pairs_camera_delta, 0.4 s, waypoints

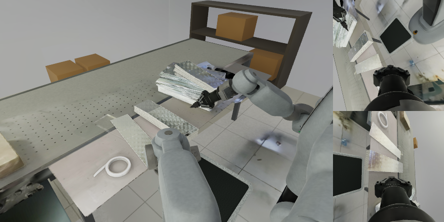R 124 -20 1028, -67 33 66, -48 -88 -5, 0. L -16 225 742, -8 43 90, 21 89 -41, 0. Camera 688, 0 -82 -57

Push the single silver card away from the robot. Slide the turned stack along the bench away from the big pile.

R: position x=+3 y=-1 z=+4 rotation rx=+0.1 ry=+0.5 rz=+0.0 grip=+40 | L: position x=+0 y=+0 z=+0 rotation rx=+0.0 ry=+0.0 rz=+0.1 grip=+40
